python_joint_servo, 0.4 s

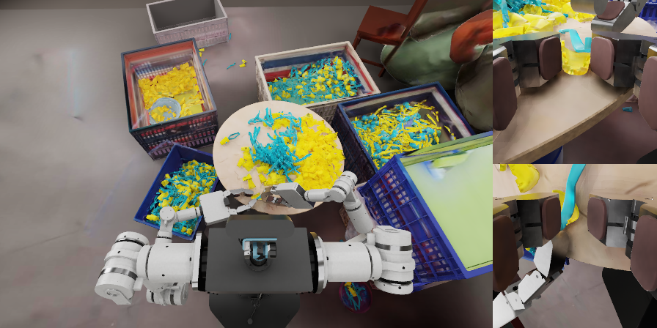R joints 115 -81 61 113 -140 92 74, 381 -64 35, 27 58 -77, -42 -65 -63, 33. L joints -68 -96 97 -114 -71 69 83, 385 0 19, 31 -94 -16, -95 -32 0, 28. Camera -102 27 1354, 46 1 -89, 0 -100 -1
right.servo_j([2.005, -1.415, 1.062, 1.967, -2.435, 1.598, 1.298])
right.gripper.move(0.033)
left.servo_j([-1.179, -1.679, 1.692, -1.987, -1.234, 1.201, 1.440])
left.gripper.move(0.028)

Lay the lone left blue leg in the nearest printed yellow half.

right.servo_j([2.005, -1.413, 1.070, 1.977, -2.426, 1.608, 1.304])
